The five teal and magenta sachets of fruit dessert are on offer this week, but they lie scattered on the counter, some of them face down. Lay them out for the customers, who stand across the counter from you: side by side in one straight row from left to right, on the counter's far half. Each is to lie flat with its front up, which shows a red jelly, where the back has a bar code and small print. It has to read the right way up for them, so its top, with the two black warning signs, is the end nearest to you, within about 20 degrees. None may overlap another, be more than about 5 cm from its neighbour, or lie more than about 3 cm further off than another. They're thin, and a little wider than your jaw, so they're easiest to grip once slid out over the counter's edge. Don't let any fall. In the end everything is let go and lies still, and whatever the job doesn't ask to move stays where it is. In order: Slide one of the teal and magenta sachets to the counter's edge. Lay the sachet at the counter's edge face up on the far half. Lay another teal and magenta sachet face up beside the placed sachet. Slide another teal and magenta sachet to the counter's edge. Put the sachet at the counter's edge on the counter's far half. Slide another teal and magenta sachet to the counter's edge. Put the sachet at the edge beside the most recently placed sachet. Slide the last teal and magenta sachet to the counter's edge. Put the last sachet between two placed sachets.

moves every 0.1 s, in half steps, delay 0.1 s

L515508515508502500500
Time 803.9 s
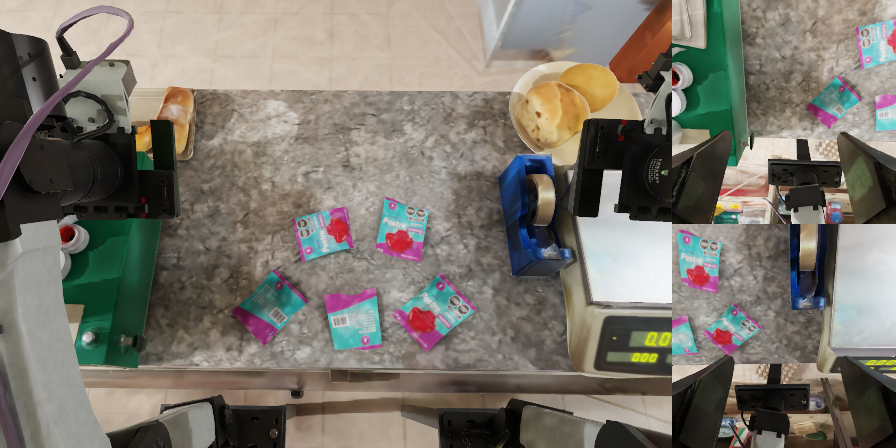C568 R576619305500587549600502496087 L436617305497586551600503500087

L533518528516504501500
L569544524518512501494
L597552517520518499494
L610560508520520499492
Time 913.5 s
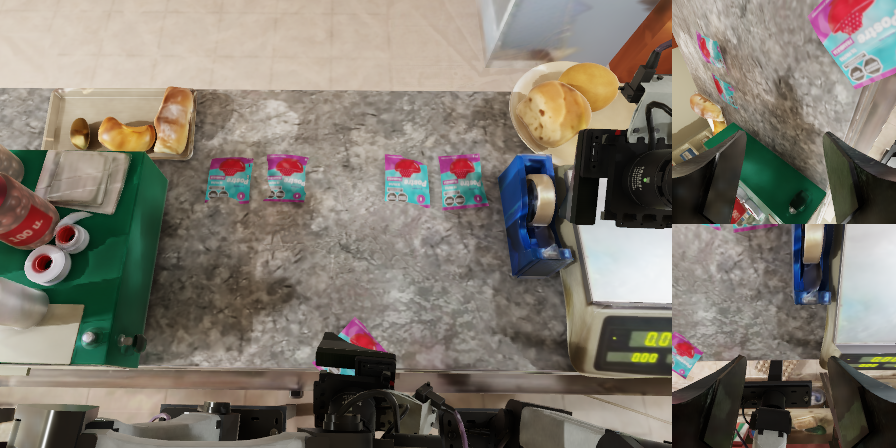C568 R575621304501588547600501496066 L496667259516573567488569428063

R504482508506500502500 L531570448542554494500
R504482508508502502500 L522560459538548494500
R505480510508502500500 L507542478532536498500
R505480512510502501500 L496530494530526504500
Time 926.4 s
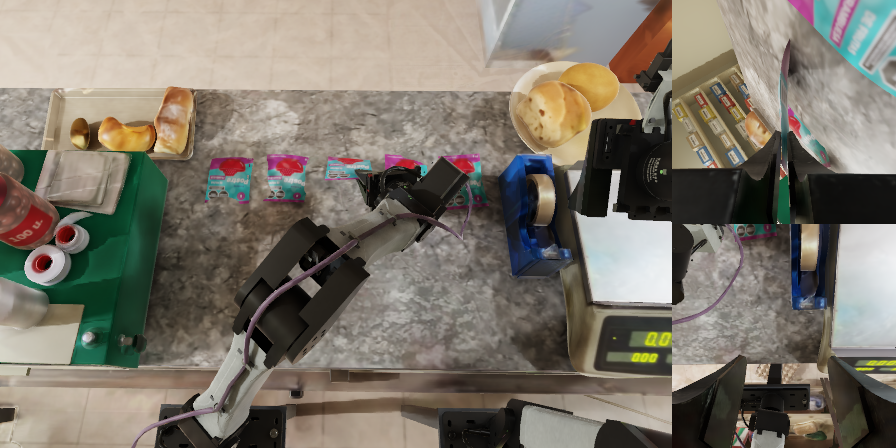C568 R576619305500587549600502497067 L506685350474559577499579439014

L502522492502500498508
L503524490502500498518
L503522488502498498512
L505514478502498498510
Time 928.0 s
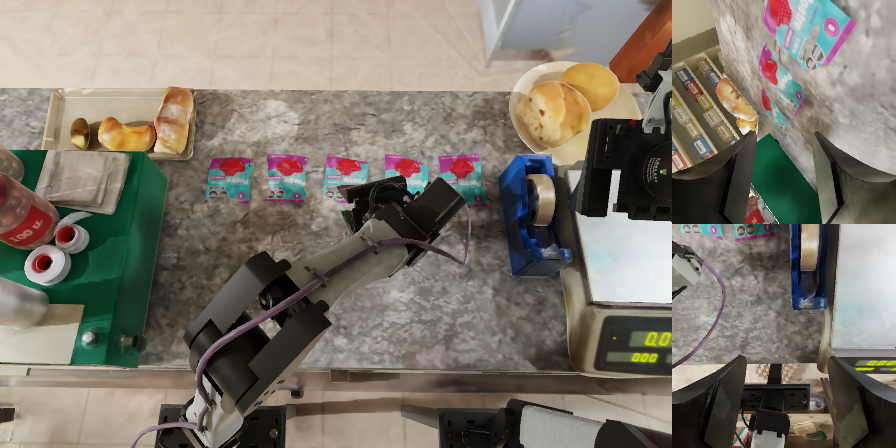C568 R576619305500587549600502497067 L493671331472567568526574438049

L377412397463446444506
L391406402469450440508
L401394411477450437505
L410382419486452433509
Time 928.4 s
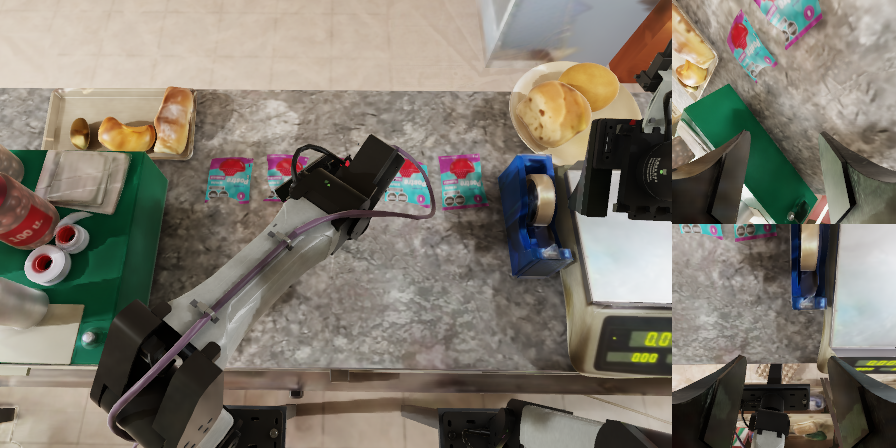C568 R576619305500587549600502497067 L472658320473582551561556444059

L414376423490452431506
L416376423494454434500
L420378424496456434500
L428384428501460438500
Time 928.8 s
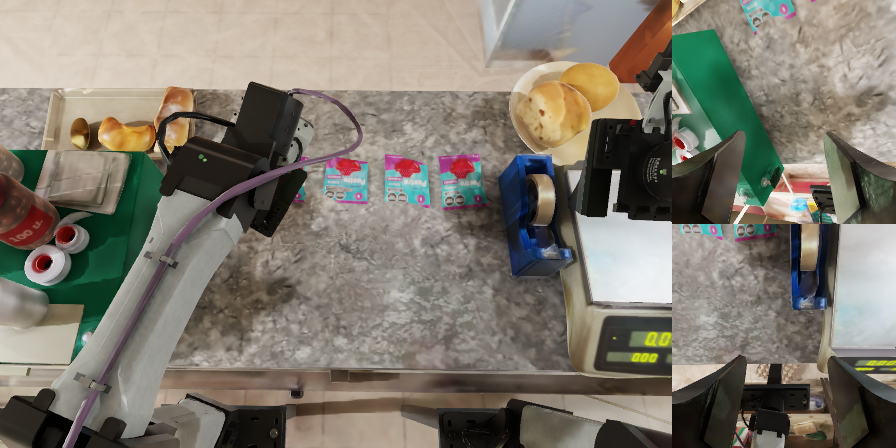C568 R576619305500587549600502497067 L454640314483588545589534468065

L435388434505464442500
L449400443509470448500
L459410450512476457500
L474426459512482465500
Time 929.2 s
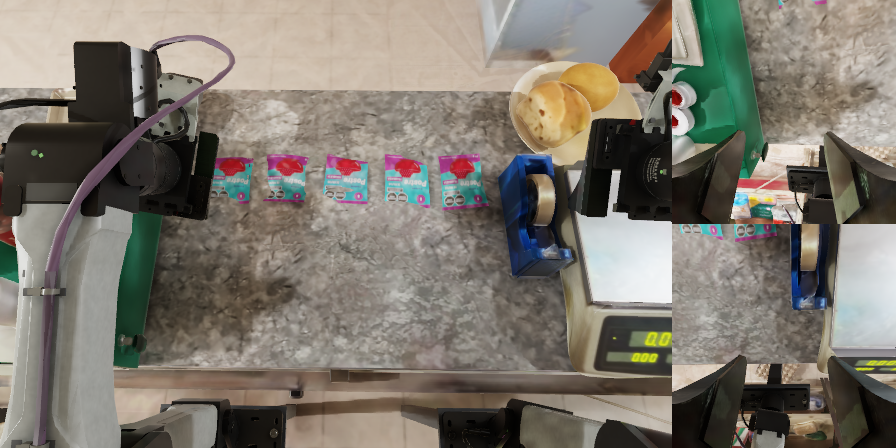C568 R576619305500587549600502497067 L438625309489588547599515494065

L484438467511486473500
L501456476509496478500
L515474483505502482500
L525484487503506486500
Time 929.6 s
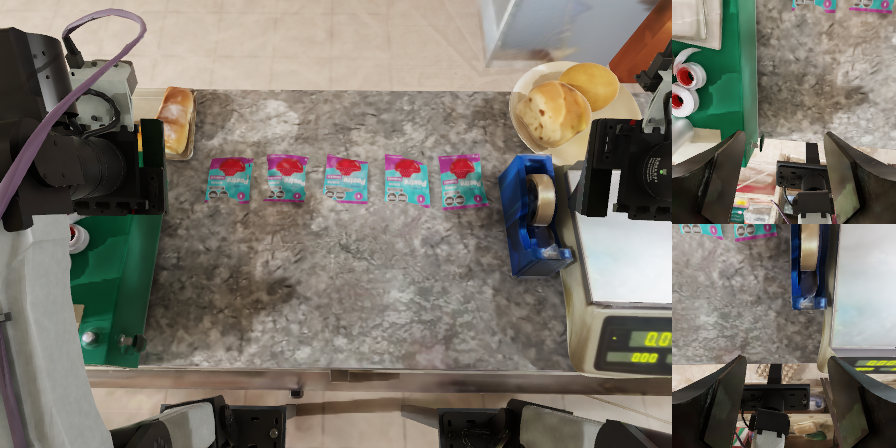C568 R576619305500587549600502497067 L433620307491587549600508503065

L525482489505508488500
L523478489507506488500
L521478489507506488500
L519480491507506490500
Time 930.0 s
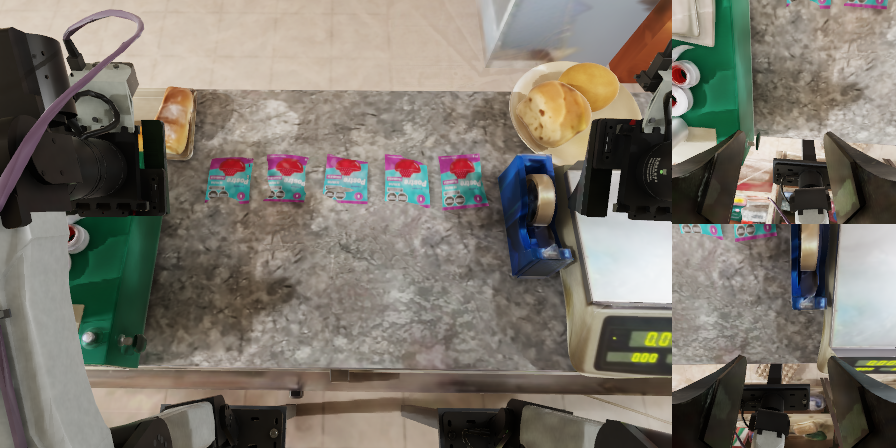C568 R576619305500587549600502497067 L434619306494587549600506502065

L512484493504504494500
L506490492
L502492494
L500494496
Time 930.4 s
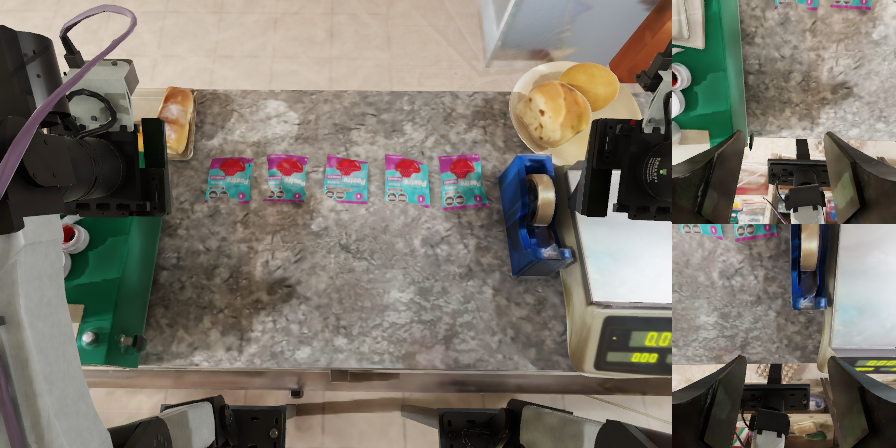C568 R576619305500587549600502497067 L436618306498587550600502500065

L498496498
L498496498
hold
hold
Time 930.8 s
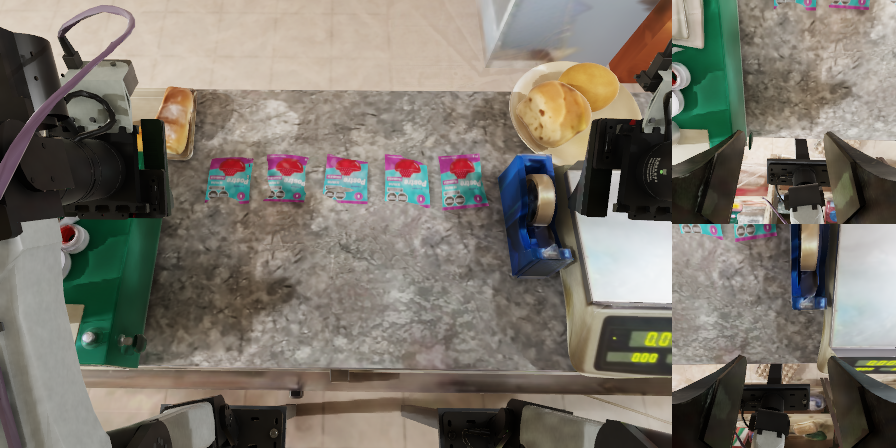C568 R576619305500587549600502497067 L436617305498586551600502500065

hold
hold
hold
hold
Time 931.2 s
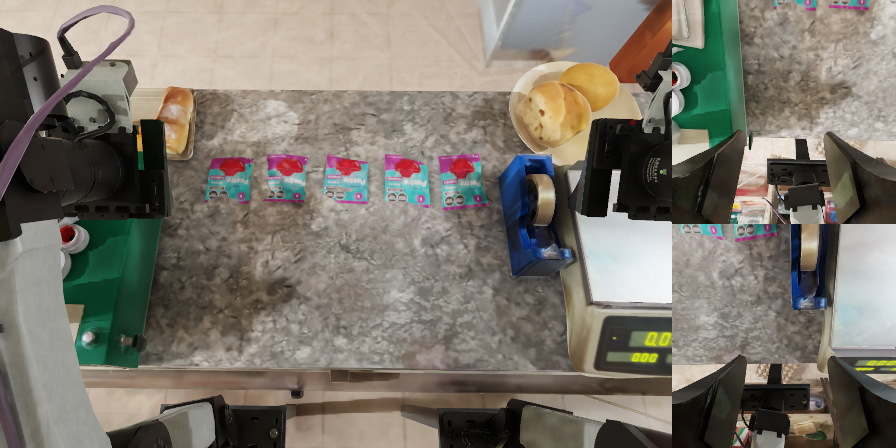C568 R576619305500587549600502497067 L436617305498586551600502500065

hold
hold
hold
hold
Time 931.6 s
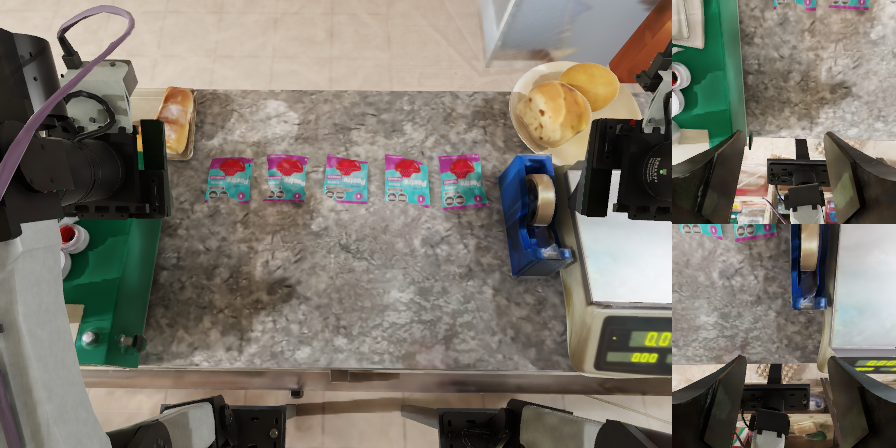C568 R576619305500587549600502497067 L436617305498586551600502500065

hold
hold
hold
hold
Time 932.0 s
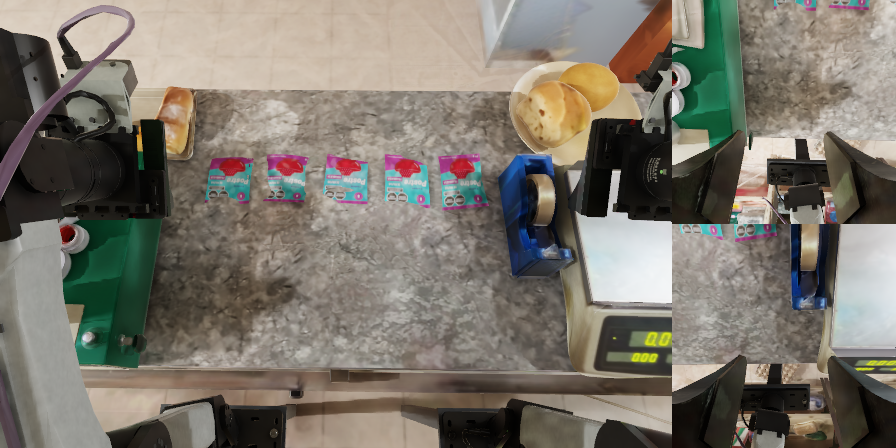C568 R576619305500587549600502497067 L436617305498586551600502500065

done
